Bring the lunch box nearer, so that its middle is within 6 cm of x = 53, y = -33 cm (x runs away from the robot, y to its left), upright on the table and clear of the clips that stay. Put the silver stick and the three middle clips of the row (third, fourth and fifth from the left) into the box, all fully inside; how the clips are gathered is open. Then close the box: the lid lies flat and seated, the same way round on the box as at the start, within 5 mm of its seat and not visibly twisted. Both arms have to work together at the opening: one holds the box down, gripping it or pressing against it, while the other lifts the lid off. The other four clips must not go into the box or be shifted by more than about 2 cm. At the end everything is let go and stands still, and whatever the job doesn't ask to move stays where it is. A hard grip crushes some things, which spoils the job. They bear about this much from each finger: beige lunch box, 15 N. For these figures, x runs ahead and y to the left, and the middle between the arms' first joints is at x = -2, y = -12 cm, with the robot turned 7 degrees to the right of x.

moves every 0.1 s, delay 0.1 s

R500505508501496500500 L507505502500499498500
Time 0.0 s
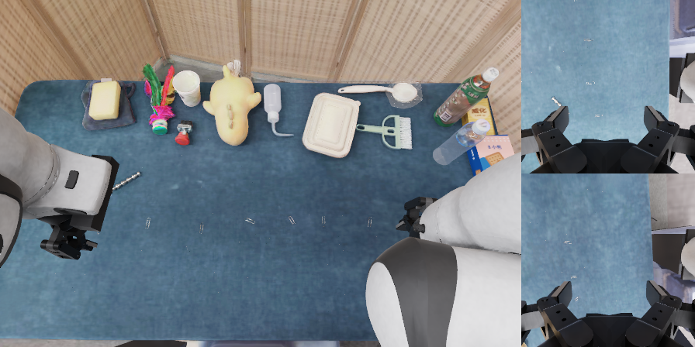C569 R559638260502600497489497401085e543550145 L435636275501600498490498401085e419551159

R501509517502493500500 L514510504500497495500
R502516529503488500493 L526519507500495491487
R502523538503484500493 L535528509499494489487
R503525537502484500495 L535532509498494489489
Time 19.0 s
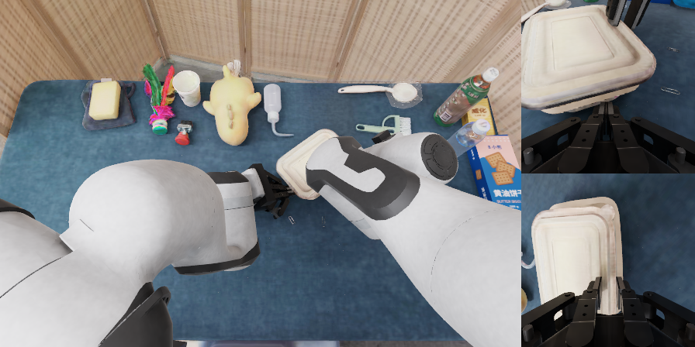C569 R546685312478594525558533426017e548550214 L524703309577557528534500406001e459566241

R502496501
hold
R501501501
R501502501
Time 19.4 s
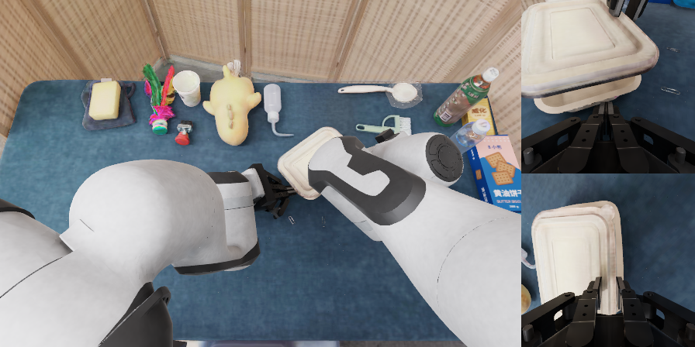C569 R547683312479594526558534426017e548549212 L524703309577557528534500406001e458565241

R501502502
R501501502
R501501502
R501501502
R501501503
R501501503
R501501503
R505499496500500499490 L493496495
R510498489500499499490 L486493489
R517496476499497498490 L479484482498500504499
R522495465499495498490 L473475476497500508499
R523494464499493498490 L475470475497499508499
R524494459499492498490 L477465475496499510499
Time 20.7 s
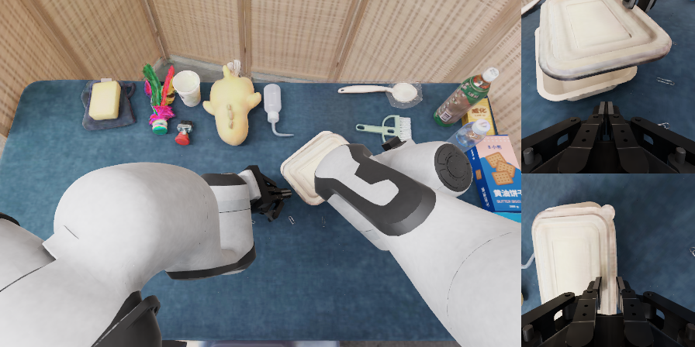C569 R551684306480595525558532425017e549548209 L519702306574562527534500406001e456563238

R525494457498491498490 L478466473495499512499
R525494455498490498490 L478468473494499514499
R519495465498491498490 L484476478495500509499
R519496465499491498490 L477481483495499509499
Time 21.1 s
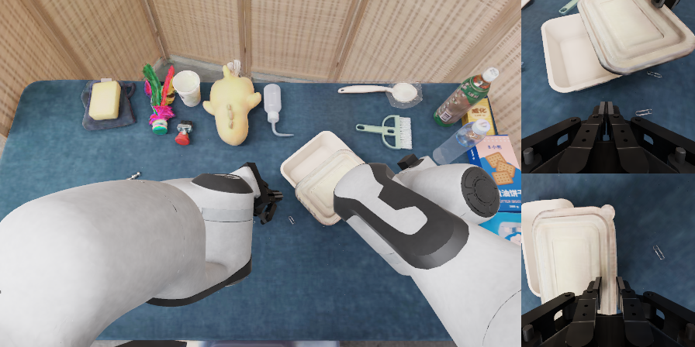C569 R559683294481596523563530428017e550545200 L513692302563573525536501407001e451555229

R520498463498490498490 L467487487494499511499
R523500458498489498490 L458489490493498513499
R519499467498491499490 L467491490495498509499
R520500467498491499490 L464491492495497508499
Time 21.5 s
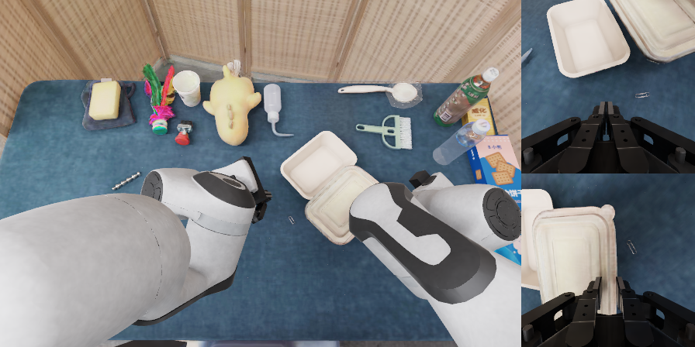C569 R564683285482596520567527431017e551544195 L505689301554581522537501407001e448552225

R520502466498490498490 L458493493495497509499
R523504462498489498490 L451494495494497510499
R518503469499491498490 L460495494495497507499
R518504469499492499490 L458496494495497507499
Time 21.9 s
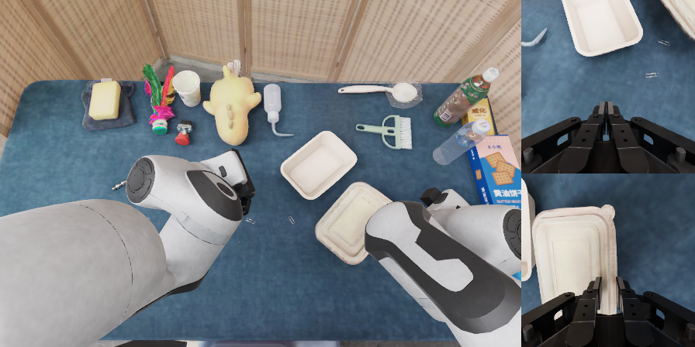C569 R570685275482597517572524435017e551543190 L495686303545587521539502408001e444549222

R518504470499492499490 L456496493494497507499
R520506468499491498490 L450497494493497508499
R517504475499493499490 L460498493494497506499
R516504476500494499490 L459498492494497506499
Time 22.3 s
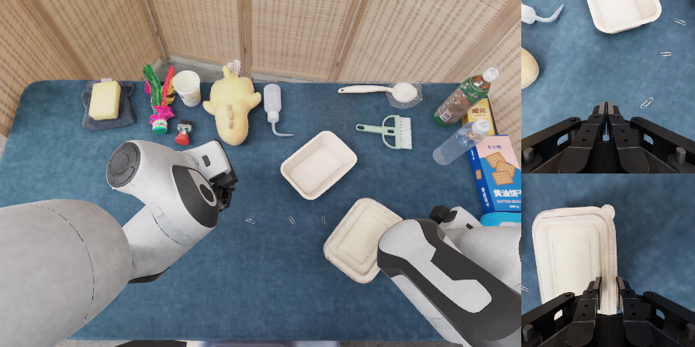C569 R574687267483597514575522438017e552543187 L482685306537591520542503409001e440548220

R516504477500494499490 L458499491493497506499
R518506475500494499490 L453500491492497506499
R516504480500495499490 L462501489493498504499
R517505481501496499490 L461501489492498504499
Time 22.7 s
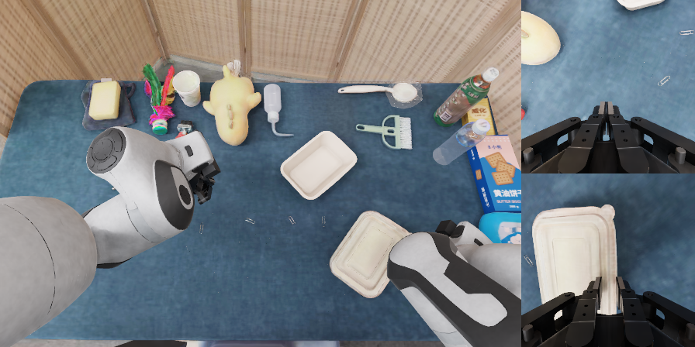C569 R578690259482598513577522440017e553543185 L469683309528594519545505411001e435547219

R517506481501496498490 L460502488492498504499
R518507479501497498490 L455502489491497505499
R516506484501497498490 L463502488492497504499
R516508486502497498490 L461503488491497504499
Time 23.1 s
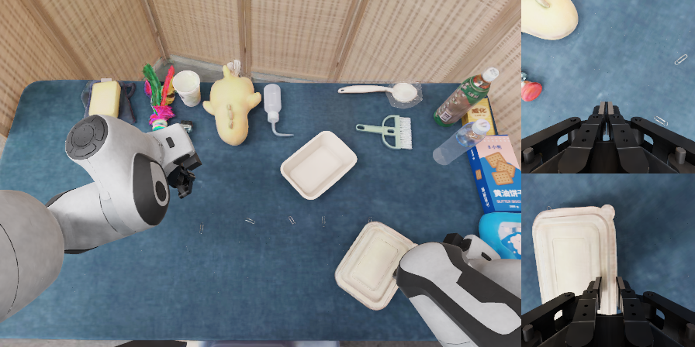C569 R581692253482598512577522440017e554543184 L457683312521596517548505412001e432546218

R516510487502497498490 L460504488491497504499
R516513486502498498490 L455504489490497505499
R514512489501498498490 L464504489491498504499
R511512494500498498490 L462504491491497504514
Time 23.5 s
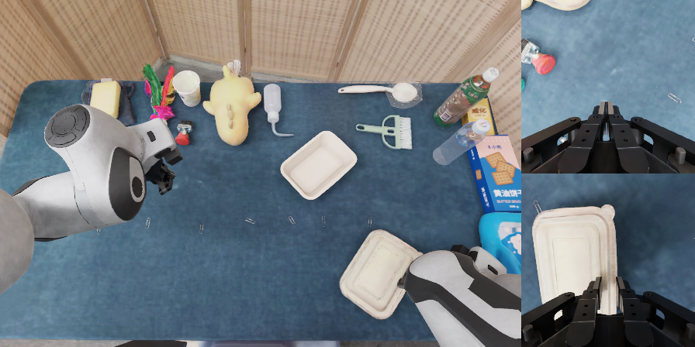C569 R583694249482597513578523441017e555543184 L447683312516598514550505413001e430546219

R509512499500498498490 L461505493491497505507
R508513502501498498490 L456506495490496506506
R508511502500497498490 L464507494491497505500
R509512503500497497490 L462510495491497505509
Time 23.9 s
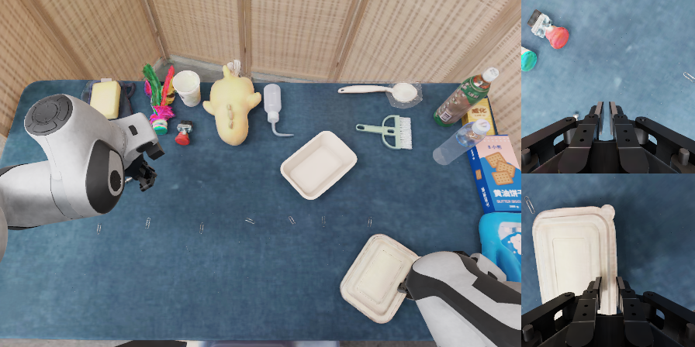C569 R584696247481597513577523441017e556543187 L434682314509599511553504415009e427546219

R509512504500498497490 L459514496491497505508
R510512505500498498490 L457516496490497506506
R510510505500498498490 L455518497490497506505
R511507506500498498490 L458519497490497505505
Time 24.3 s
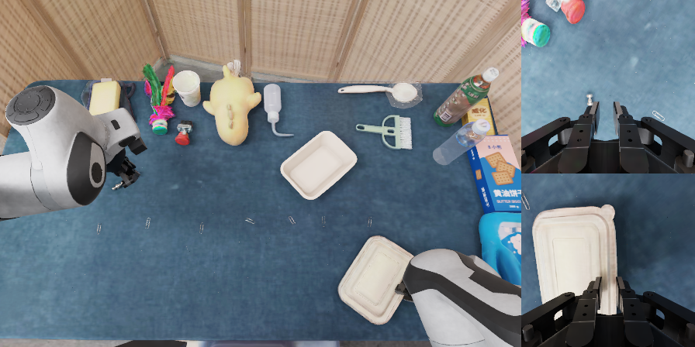C569 R583698247481597513578523441017e556543190 L425683315505600508554504416018e426546221

R511505506500498497490 L466518496491497504500
R510504506500498497490 L472519495492499503500
R510504506501498498490 L477520494493500502500
R509504506500498498490 L482518492493501501500
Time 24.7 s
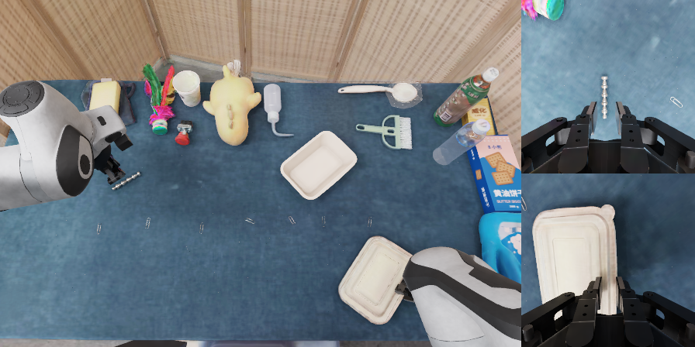C569 R584699247482597513578522441017e556543191 L415686317501600506558504418022e427548226

R510504505500498498490 L485518492494501501500
R509504505500498498490 L488518492494501500500
R509504505500498498490 L490518492495502499500
R509503505500498498490 L492517493495502499500
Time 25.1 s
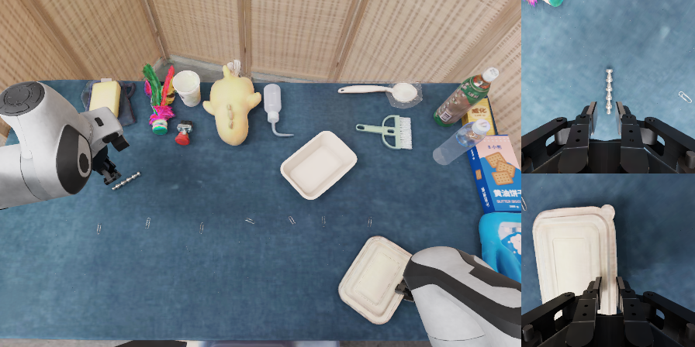C569 R584699247482597513578523441017e556543191 L412689317499600504558504419022e427549229

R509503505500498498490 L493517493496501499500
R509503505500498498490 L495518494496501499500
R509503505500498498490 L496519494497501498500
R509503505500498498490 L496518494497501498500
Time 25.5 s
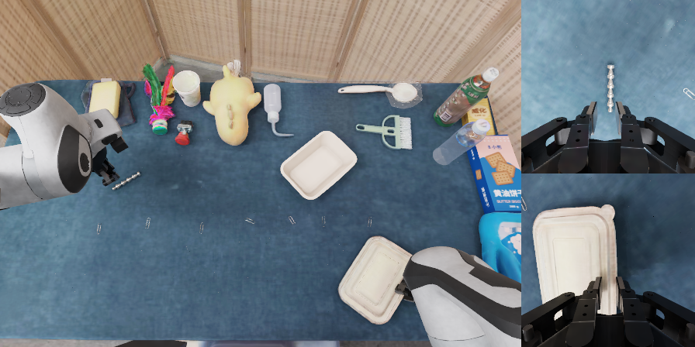C569 R584699247482597513578523441017e556544192 L410691316499600503558503418022e428550231

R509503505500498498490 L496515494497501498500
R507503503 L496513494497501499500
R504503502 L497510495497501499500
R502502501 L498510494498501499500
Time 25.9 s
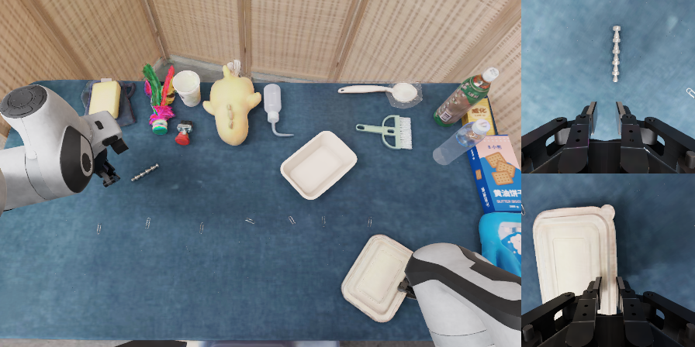C569 R586699248483598513579521442017e557544193 L410693316499600502558502418022e428551232

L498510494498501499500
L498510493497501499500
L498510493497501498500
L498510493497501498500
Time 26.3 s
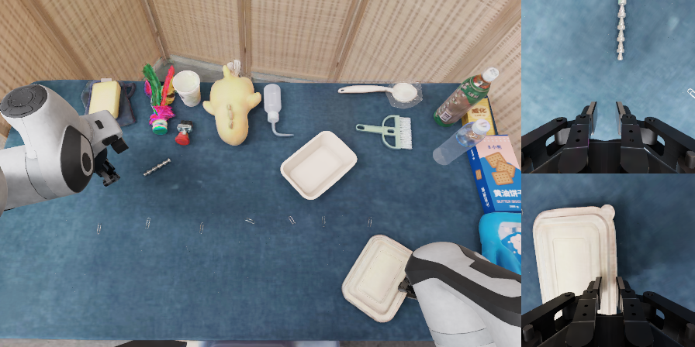C569 R586700248483598513579521443016e557544194 L410693317499600502558503418022e428551232

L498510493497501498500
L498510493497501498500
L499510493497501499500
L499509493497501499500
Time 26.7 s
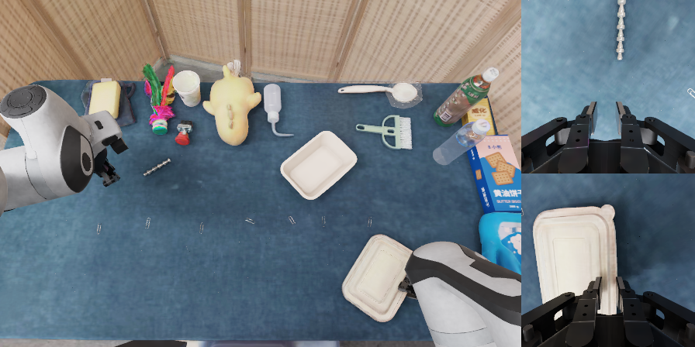C569 R586700248483598513579521443016e557544194 L410693317499600502558502418022e428551233

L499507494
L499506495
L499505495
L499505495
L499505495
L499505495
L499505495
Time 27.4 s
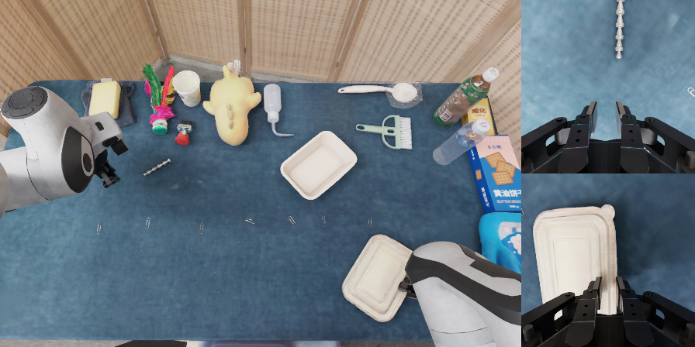C569 R586700248483598513579521443016e557544194 L410694316499600502557502418022e428552233

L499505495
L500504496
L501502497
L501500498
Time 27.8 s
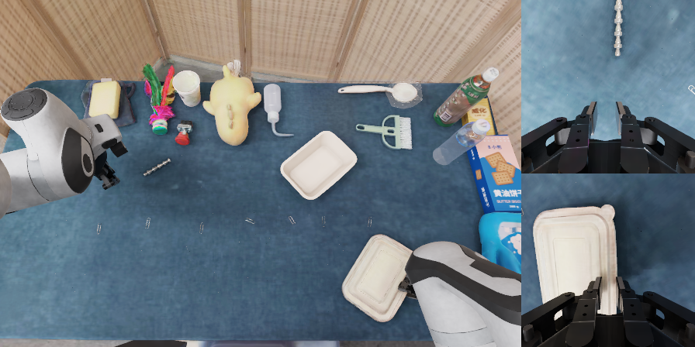C569 R586700248483598513579521443016e557544194 L409695315500600501557501418022e428552234

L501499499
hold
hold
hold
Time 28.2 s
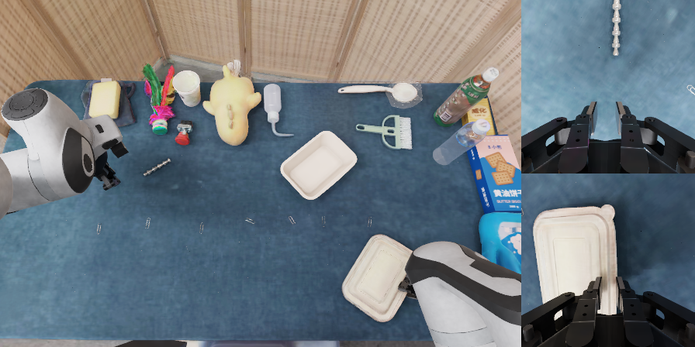C569 R586700248483598513579521443016e557544194 L409695315500600500557500418022e428552234

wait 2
L508499504
L514499507
L524500512
L531501516
L535504518
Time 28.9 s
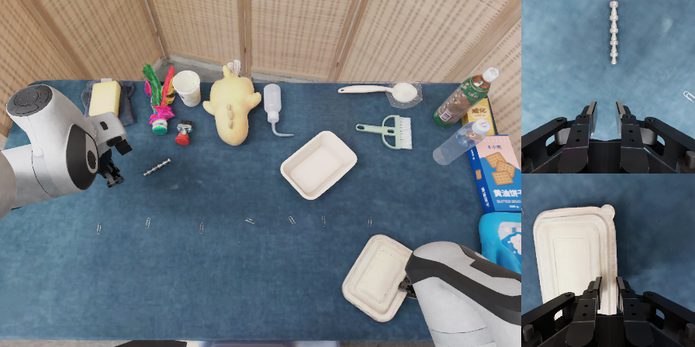C569 R586700248483598513579521443016e557544194 L414695317501600500555499417022e430553235

L537506520
L537510520
L535512520
L530517518
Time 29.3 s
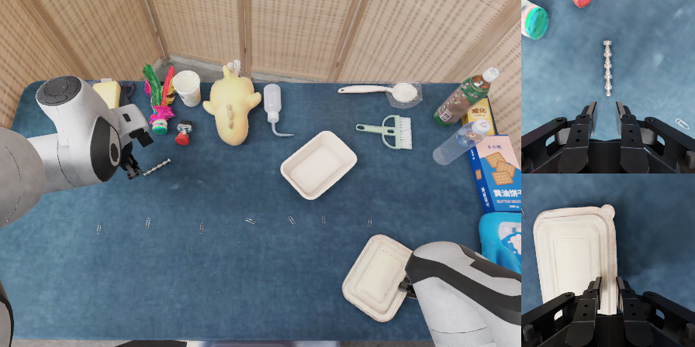C569 R586700248483598513579521443016e557544194 L424695322502600500555499416022e433554237

L525521516
L515523512
L507524508
L501520507501498502500
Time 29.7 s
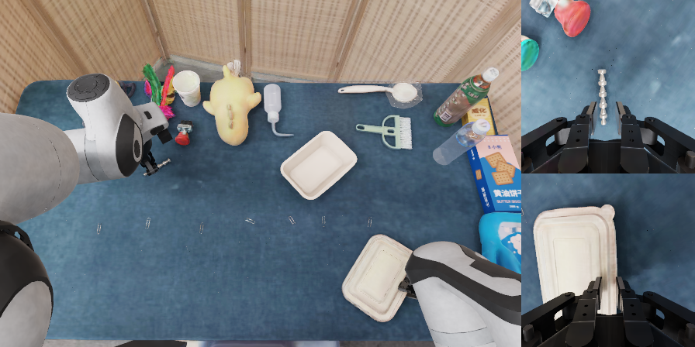C569 R586700248483598513579521443016e557544194 L432700325502600499555498416022e436558241

L499515506502498502500
L498511507503498502500
L498508507503498501500
L498507507503499501500
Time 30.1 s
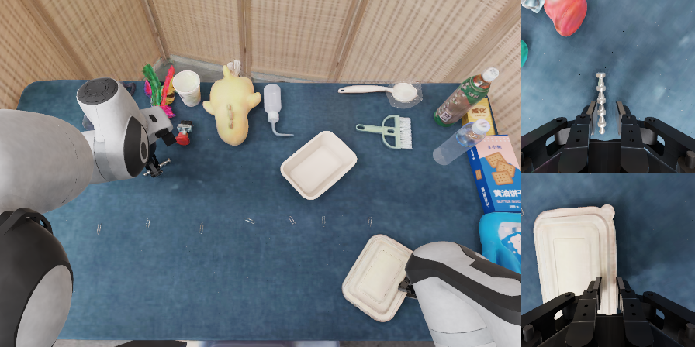C569 R586700248483598513579521443016e557544194 L432705325501600497555497417022e438560244

L498507507504499501500
L498505507504499501500
L498504506504499502500
L498503506503500502478
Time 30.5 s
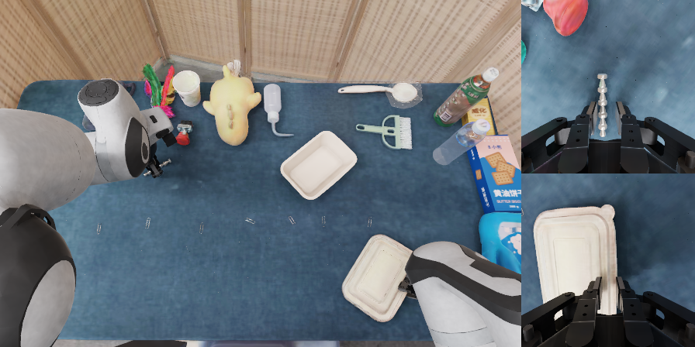C569 R586700248483598513579521443016e557544194 L433706325501600497556497417022e438561245

L498502506503500502478
L498502506503500502481
L498502505503500502489
L498502505503500502489
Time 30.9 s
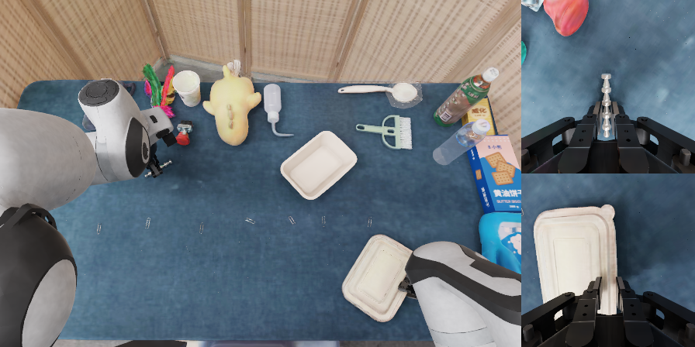C569 R586700248483598513579521443016e557544194 L432706325501600497556497417011e438561246

L498502504503500501489
L498502504503500501490
L498502504
L499502503
